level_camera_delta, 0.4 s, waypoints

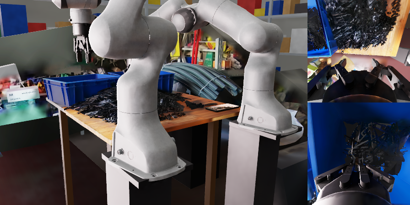R -127 254 1650, -4 100 5, 84 1 54, 9. L -300 94 1195, 0 100 0, 62 0 -78, 85. Camera 337, 0 23 97, 100 0 0

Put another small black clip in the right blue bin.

R498526502500500501491 L500500500500500500500
